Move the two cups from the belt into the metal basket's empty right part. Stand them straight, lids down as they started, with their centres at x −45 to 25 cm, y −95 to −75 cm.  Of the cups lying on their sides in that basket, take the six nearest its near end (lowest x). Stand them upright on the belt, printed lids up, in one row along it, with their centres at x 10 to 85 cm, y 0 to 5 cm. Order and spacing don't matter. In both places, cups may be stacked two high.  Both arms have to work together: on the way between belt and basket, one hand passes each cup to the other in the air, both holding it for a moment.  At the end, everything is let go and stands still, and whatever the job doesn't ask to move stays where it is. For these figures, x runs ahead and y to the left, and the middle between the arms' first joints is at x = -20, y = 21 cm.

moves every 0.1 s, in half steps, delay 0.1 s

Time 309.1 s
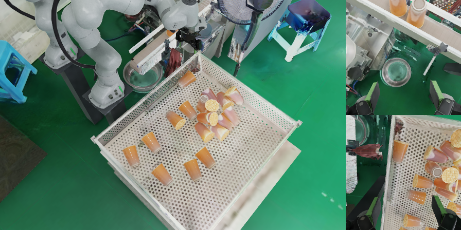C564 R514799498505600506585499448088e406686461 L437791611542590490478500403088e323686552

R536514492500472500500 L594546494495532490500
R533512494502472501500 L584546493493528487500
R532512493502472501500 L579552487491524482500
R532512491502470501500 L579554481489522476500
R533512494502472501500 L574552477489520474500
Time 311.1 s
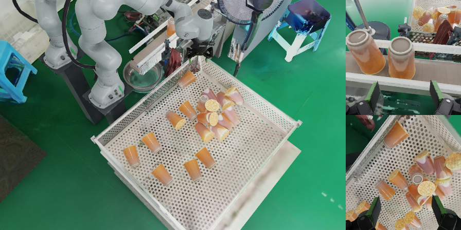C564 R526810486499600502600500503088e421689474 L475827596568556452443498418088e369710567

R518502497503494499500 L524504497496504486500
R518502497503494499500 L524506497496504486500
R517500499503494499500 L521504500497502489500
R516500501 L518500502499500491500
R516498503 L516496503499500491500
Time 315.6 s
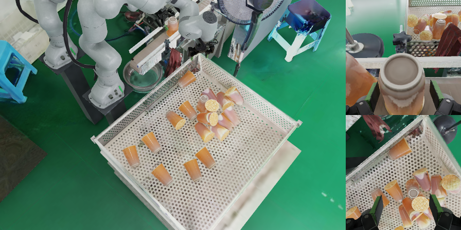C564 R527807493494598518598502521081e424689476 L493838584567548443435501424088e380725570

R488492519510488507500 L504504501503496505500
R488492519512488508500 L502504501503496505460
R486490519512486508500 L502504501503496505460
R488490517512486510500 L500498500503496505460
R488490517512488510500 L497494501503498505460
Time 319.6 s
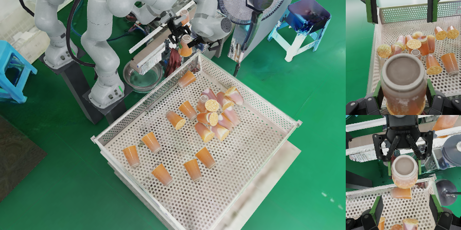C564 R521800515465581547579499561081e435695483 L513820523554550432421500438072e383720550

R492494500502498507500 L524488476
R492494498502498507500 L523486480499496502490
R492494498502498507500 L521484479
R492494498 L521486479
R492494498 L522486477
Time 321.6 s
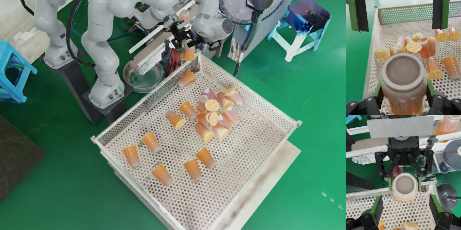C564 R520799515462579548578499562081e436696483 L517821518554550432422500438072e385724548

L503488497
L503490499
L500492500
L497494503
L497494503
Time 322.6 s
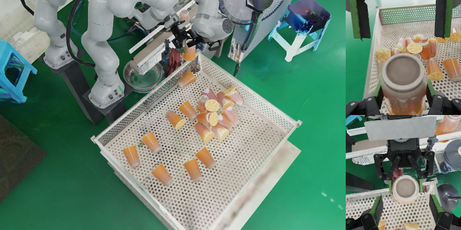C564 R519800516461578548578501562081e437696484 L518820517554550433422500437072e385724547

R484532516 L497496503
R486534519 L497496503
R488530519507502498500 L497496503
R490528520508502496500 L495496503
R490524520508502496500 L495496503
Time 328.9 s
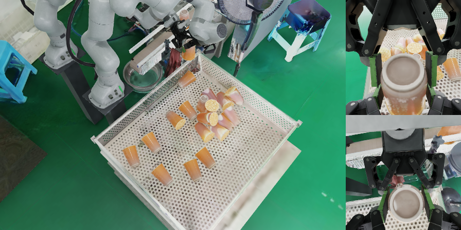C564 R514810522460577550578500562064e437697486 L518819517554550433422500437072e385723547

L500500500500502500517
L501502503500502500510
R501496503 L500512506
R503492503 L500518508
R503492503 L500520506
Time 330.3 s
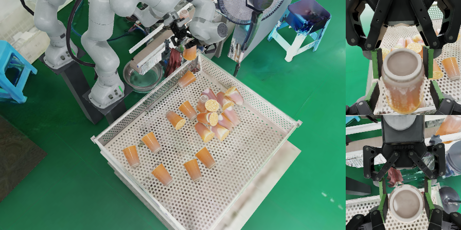C564 R517807519462578551579498561064e438697485 L517817521554550432422500438088e383721548

R542484432498522506490 L453458548500496500500
R545496430498528506490 L450464545
R547504431498532506490 L451472543500496500500
R554512427498536506490 L454480546500494500500
R562520423498538506490 L457486549500492500500
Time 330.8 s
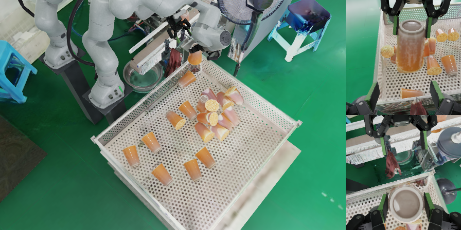C564 R525805507470577556587498549064e439697481 L511811530555551434424499436088e378715552

R566528422498540506490 L461490551501492498500
R569534419498542508490 L463494551499492497500
R574538418496542507490 L465494550499490496500
R574538418496540507490 L468492549499490496500
R574536418496540505490 L470490549497488495500
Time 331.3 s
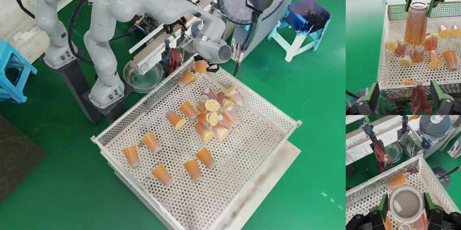C564 R534808492484577562596498527064e443699478 L505812541558552437427499432088e375711554

R574534418496540505490 L472490550497488495500
R572534418498542506490 L472488550497486495500
R572534416498542506490 L472490550497486495500
R571534413498542506490 L472490550497486495500
R571536413498540508490 L472490550498488493500
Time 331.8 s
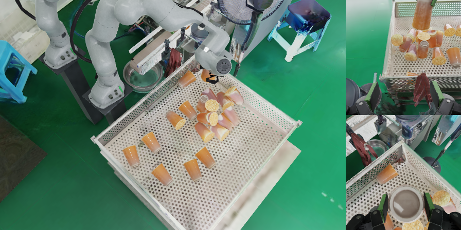C564 R545811478500577564600498503064e448702475 L501813551561552441431498427088e372709557

R571536413498540508490 L472490550500488494500
R573538414498540506490 L471488552500488494500
R573538414498540506490 L472488550497486495500
R572538411498540506490 L474488550497486495500
R572538411498540506490 L474488550498486493500
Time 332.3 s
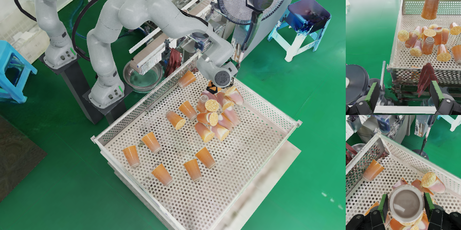C564 R556814464514577562598499479064e453706472 L497813561565552445436498423088e370707559

R572538411498540506490 L474488549500488494500
R572540411498542506490 L474490550500488494500
R570540411498542506490 L474488550500486494500
R569540413500540506490 L474488549498486493500
R570542411501540504490 L472488548498486493500
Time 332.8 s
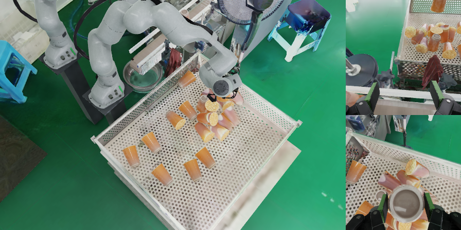C564 R566818449528578556590499456064e458711469 L493814571569552450441499419088e367706561

R572542411501540504490 L472490550500488494500
R572542411501540504490 L474488550500488494500
R572544411501540504490 L474488550500488494500
R572544411501540504490 L476488551498486493500
R572544411501540504490 L474488549498486493500
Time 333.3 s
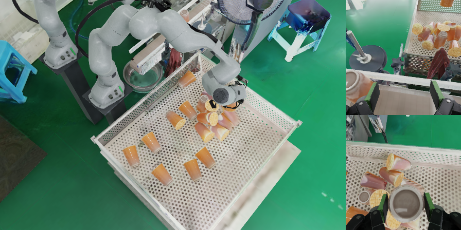C564 R577821434540578548577499436064e464718466 L488815581572552454447499415088e365705563

R570544409501540504490 L474488549498486493500
R570546409501540503490 L474488549500488494500
R570546409501540503490 L476488549500488494500
R570548409501540503490 L481490548500488494500
R570552409501540503490 L486494550500488494500
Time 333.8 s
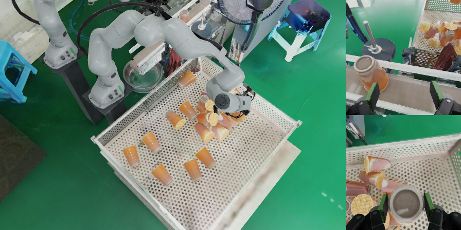C564 R587824419550578537560500420064e469726462 L484815591575552459452499412088e364705565

R569552413501538503490 L490496545500490494500
R563570419501536503490 L504504547500492494500
R557586426502532501490 L515514551500494494500
R546586441500526500490 L522518545500494494500
R535602456502518501490 L534526546500496494500
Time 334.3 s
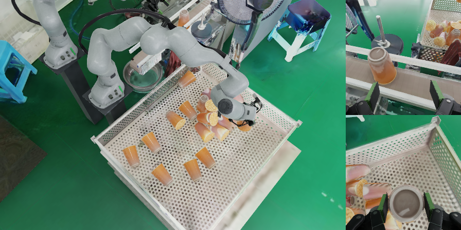C564 R596832407556579526543500410064e473736458 L482816599576552462456498410088e364706568

R524610470502512501490 L542532547500498494500
R520618477502508501490 L548534548500498494500
R515594479502506501490 L540528540
R512598481 L541530538
R510600482 L539528535
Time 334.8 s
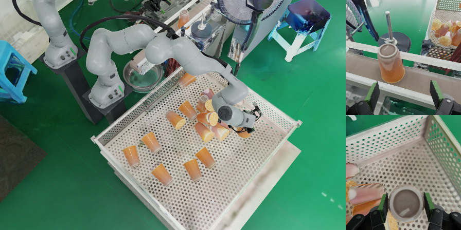C564 R598847405556579524539500408064e477747455 L487820605577551462457499410088e368711571

R509610484 L543530537
R507598483 L538526533
R505600483 L538526527
R505594483 L536526520
R507588483 L535524515
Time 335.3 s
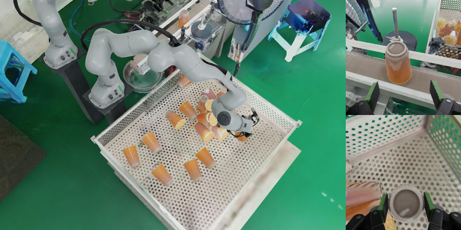C564 R599860405556580524538501408064e478757453 L491824609578551463457500410088e371716574

R505580485 L534522513
R505572485 L531520510
R503558484 L527516506
R502552486 L524514503
R502546486 L523512501
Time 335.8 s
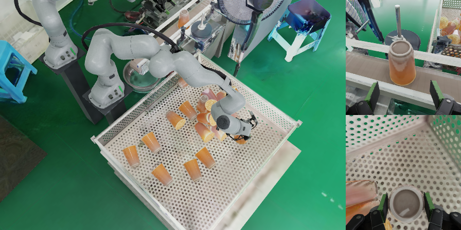C564 R599868404555580524538501408064e478764451 L494826610578550463457500410088e374719575

R500546487 L523512499
R500548487 L524512497
R498550487 L526512496
R498552487 L526512496
R498546487 L524512497
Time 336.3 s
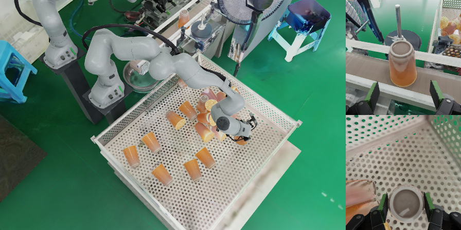C564 R600871404556580524539501408064e478767450 L495827610578550462456501410088e374720575

R498540487 L521512498
R498534487 L518510502
R498530487 L516508501
R497528489 L514508502
R499520491 L512506502
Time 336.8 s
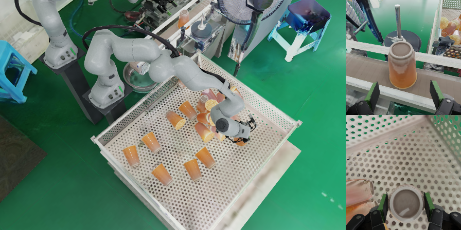C564 R599875403556579524538501407064e478770449 L496828609578550462456500410088e375721575

R499512496 L511504504
L511504504
R503498503 L510504503
R501496504 L510504503
L510506503
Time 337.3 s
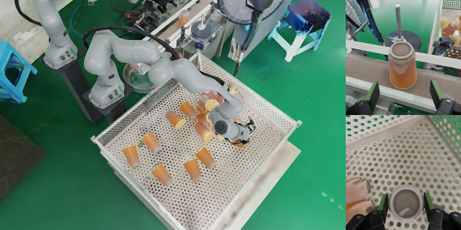C564 R600876402557579524538501407064e477773448 L496828609578550462456500410088e375721575

L510506503
L510506503
L510504503
L510504503
L510504503
L508504502
L508504502
L508504502
L508504502
L507502504
L507502504
L505502504
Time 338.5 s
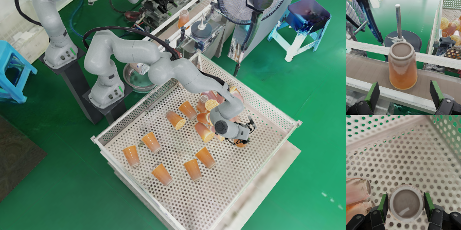C564 R600876402557579524538500407064e477773448 L497828609578550462456500410088e376722575

L505502504
L503502503
R499496502 L503502503
R499496502 L503502503
L503502503
L503502503
L503502503
L503500503
hold
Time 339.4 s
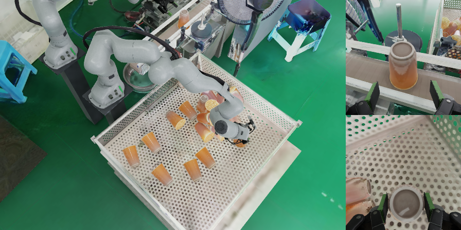C564 R599876403557579524538501407064e477772448 L497829609578550462457500410088e376722575

hold
hold
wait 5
R502504501 L510506495
R502508501 L518512489
R502516501 L540526481
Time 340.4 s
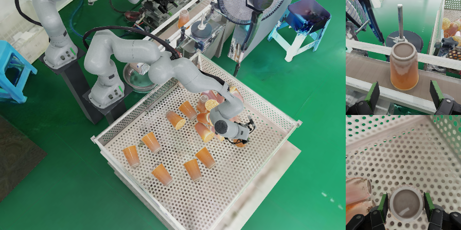C564 R599876403557579524538501407064e477772448 L498829609578550463457499410088e377723576

R501524498 L556538476
R501528498 L568546471
R501530496 L572550470
R502526494 L567546475
R504522495 L559538479
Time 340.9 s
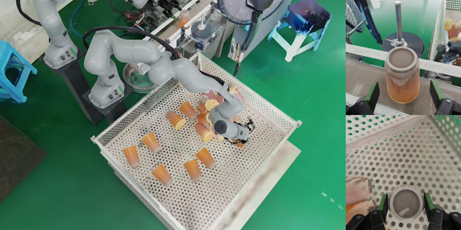C564 R598878403556579524538501407064e477772448 L508835604578549462457499410088e381730576

R506516494498500499525 L546528487
R508514494499500497525 L534518492
R508512494499500497525 L522510496
R508514496499500497519 L513504498
R499502496500498500496 L507502498
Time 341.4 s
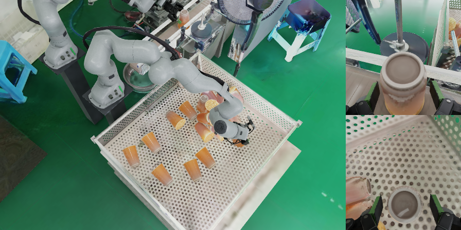C564 R599878403557579523537500407088e477772448 L514839602579549462457499410088e385736575

R492490493500498500493 L503500497
R478464489500498500493 L503502497503500503460
R464444487 L503502497503500503460
R461450490 L504502495501502503460
R451444510503494503500 L499498496501502503460
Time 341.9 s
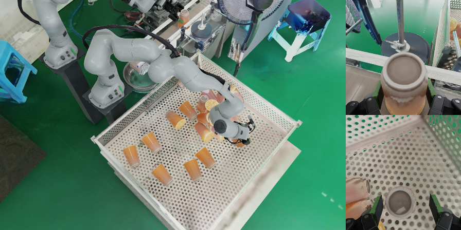C564 R598870400559578522537498407081e477765449 L514839603579549463458499409072e385737575

R444442526503488505500 L496496499501502503460
R446456533505486506500 L496494499501502503460
R441458549505480506500 L491488503
R437460560502472507500 L485482508
R437466562502470507500 L482476511
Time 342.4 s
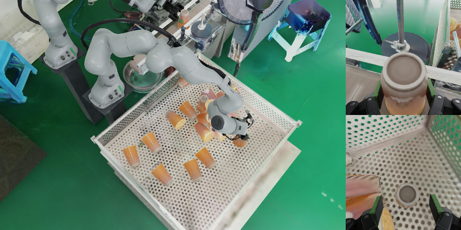C564 R592858405557577527545498411081e476749451 L514839603579549463458499409072e385737575

R435466568500466508500e478422510 L477464514
R432468571500464508500 L475450513
R432468571500462508500 L474438509
R432464571500462508500 L475416500
R430464568500460508500 L475400494501506503490
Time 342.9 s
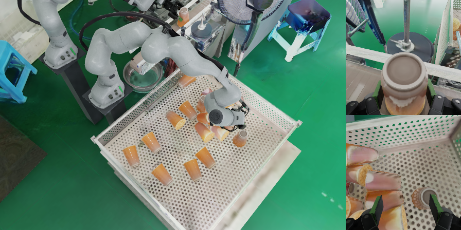C564 R584849419551577539562499422081e472735454 L513836607580549465460500409072e383735576

R433464565498462508500 L474392490501506503490
R434466563498462508500 L473384485501506503490
R432466563495462509500 L472382483501508504490
R433466559495462509500 L472384483501508504490
R433464559495462509500 L470394470501510504490
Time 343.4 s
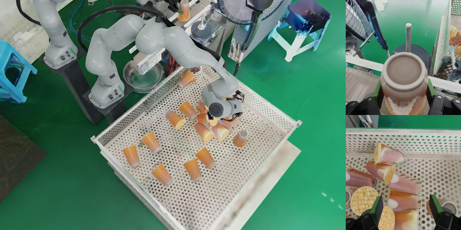C564 R575841434541577550578499438081e467725458 L513820607580549465459500409072e380726574

R434462557496462507500 L468406456501510504490
R436464551496462507500 L467418446501512504490
R436464549496462507500 L465436426501514504490
R436464549493462508500 L465448411501518504490
R439464548493464508500 L463458405501518504490
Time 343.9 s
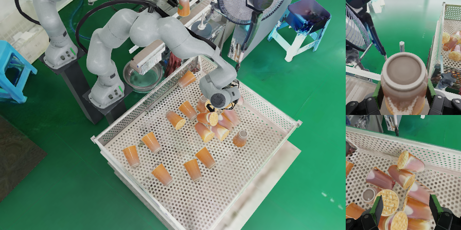C564 R567832448528576558591498458081e462716462 L512809601578549462456500410072e376719570

R439464548493464508500 L463464398501520504490
R439462548493462508500 L461466396501520503490
R441464542491464508500 L461468398504520501490
R441462540492464506500 L459466397504520501490
R441462540492464506500 L458466399506522500490
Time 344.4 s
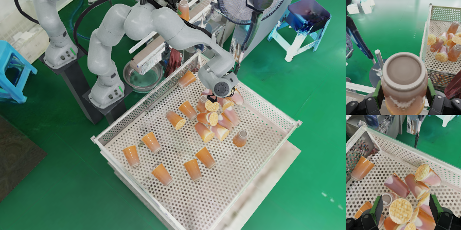C564 R558823463515576563598498480081e456709465 L510808584574549455449497414072e374714566

R442462538492464506500 L460466401506520500490
R444462539491464508500 L459466403506520500490
R444462539489464507500 L459468403506520500490
R448464538490464505500 L460470406507520498490
R448464540490464505500 L466474408507520498490
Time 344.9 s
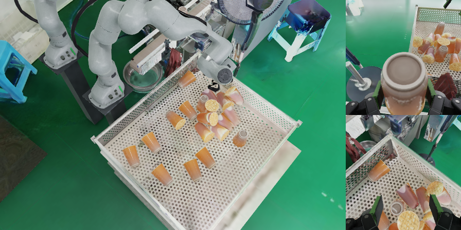C564 R549814476500576565600498503081e450703468 L508806567570549448442497419072e372711562

R448462540490464505500 L470478407507520498490
R449462536490466505500 L476482411507520498490
R451462535490466505500 L485488414509518499490
R452462533490464505500 L493496416509518499490
R454464532488466505500 L500502420509516499490
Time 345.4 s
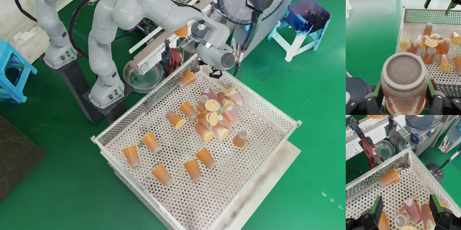C564 R539805490486576564597497526081e444699471 L507807551565549442435497424072e373710559

R454464532488466505500 L508510421507518498490
R456462532486466504500 L516518423507518498490
R457462531486466504500 L523522426508518496490
R458466533487466502500 L534526425508516496490
R458470533487466502500 L540526420508518496490
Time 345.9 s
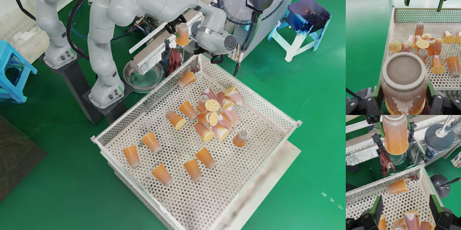C564 R530796504472576559588496547081e440696474 L509812537561549438430496429072e376713555

R465478525487470502500 L538522426508516496490
R472496516487476502500 L535518434506516495490
R480510504487484502500 L532514443506514495490
R483520495486488504500 L528508452506512495490
R487524488486492504500 L523504461506510495490
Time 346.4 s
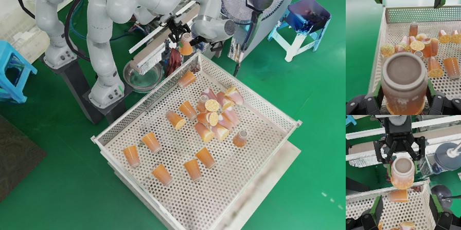C564 R522793515464576554580496560081e436695476 L514818524557549434426497433072e382719553

R493520483487494502500 L518500468505510497490
R498522479485496502500 L515496473505510497490
R503522476485500500500 L513494477505508497490
R506524475485500500500 L511492478505508497490
R508524473485502500500 L511492478505508497490
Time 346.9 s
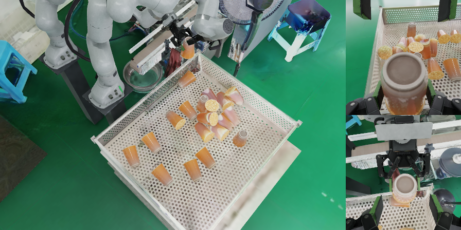C564 R519796518461575552578497563081e436695477 L517820520556549433424498435072e384723552

R508524475485502500500 L510494476505508497490
R512524474486502498500 L509494478504508499490
R515520473486502498500 L507492483504506499490
R515514471486502498500 L506490487504506499490
R518510470488502498500 L505488491504506499490
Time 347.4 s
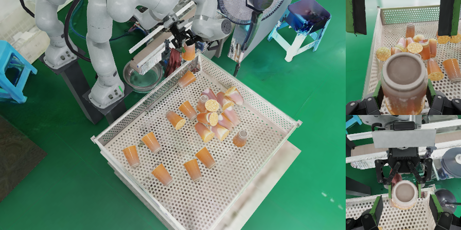C564 R517798519460576552577497563081e436695477 L518821518555549433423498436072e385724551

R518508468488502498500 L504486493504506499490
R518508468487502500500 L502486492504506499490
R518510468487504500500 L502486492504504499490
R518510468487504500500 L502486492504504499490
R518510468487504500500 L500486492504504499490
R518508468487504500500 L501486490504506499490
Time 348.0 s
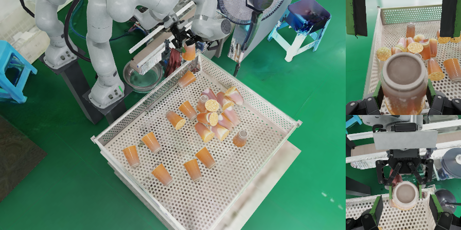C564 R517798519460576552577497563081e436694477 L518821518555549433423499436072e385724551

R521508467487504500500 L501486490504506499490
R518508470487504500500 L501486490504506499490
R518506470487504500500 L500486492504506499490
R517506472487504500500 L500486492504504499490
R517506472489504501500 L500486492
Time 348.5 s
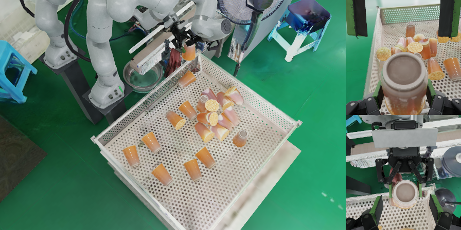C564 R518798518461577551577497563081e436694477 L518821518555550433423500437072e385724551

R517506474489504501500 L500488494
R515506473489504501500 L500490494
R515506473489504501500 L499488496
R515506473489504501500 L499488496
R515506473489504501500 L499488496
R515506473489504501500 L499488496
R513504477491504501500 L499488496
R513500485493502502500 L499490496
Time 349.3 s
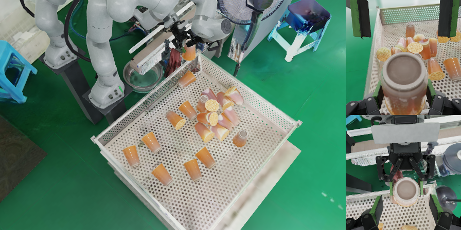C564 R518799516462578549578499563081e436694477 L518821517555550433422500437072e385724551

R511498493 L499492497
R509498497 L496494499
R509498499 L496496501
R509500499 L496496501
R509500499 L496496501
R506500500 L496496501
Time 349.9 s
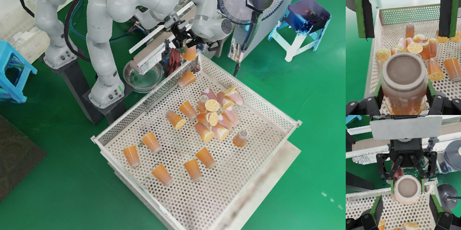C564 R519799515462579548578499562081e436694477 L519820517554550433422500437072e385724551

R506500500 L496496501
R504502499 L496496501
R504502499 L496496501
R501508504 L496496501
R500514508 L496496501
R493526515501500503500 L496498501
R487538523 L494500500
R489538522 L493502502
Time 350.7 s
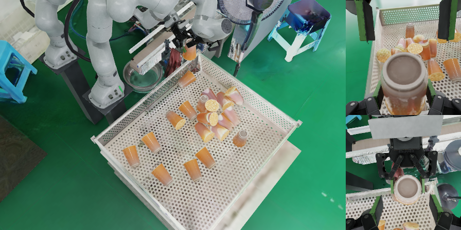C564 R518800515462579548578500563081e436694477 L519819517555550433422500437072e385724551

R488540526 L493504502
R490538526504500501500 L493504502
R492536525 L495504503
R494534525506500502500 L496502501
R496532526506502500500 L496502501
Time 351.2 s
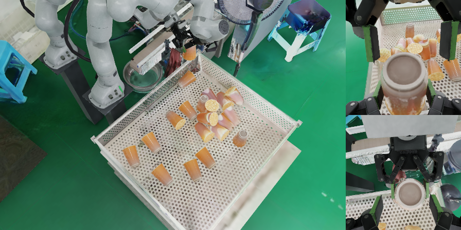C564 R515805517461579547578501563081e436694478 L519819517554550433422500437072e385724550

R498530527506502500500 L496502501
R498526527508502500500 L496502501
R497524529508502500500 L496500501
R499524529508502500500
R502522526508502500500
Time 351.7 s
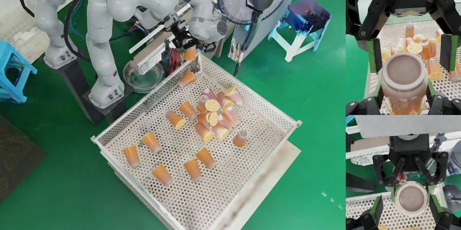C564 R514807519461579547578501563081e436695478 L518819517554550433422500437072e385724550

R503518524508500500500
R506516521508500500500
R506514521509500499500
R506514521509502499500
R506514521509502499500
R506514521509500499500
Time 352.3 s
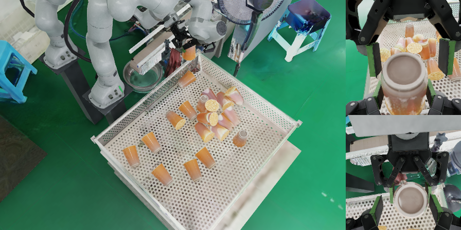C564 R514808519461579547578501563081e436695478 L518819517554550433422500437072e385723550

R504512520508500500500
R504512520508500500500
R506512521508500500500
R507512519508500500500
R507512519508500500500
R507512519508500500500
R506512521508500500500
R505512516506500500500
R505510512
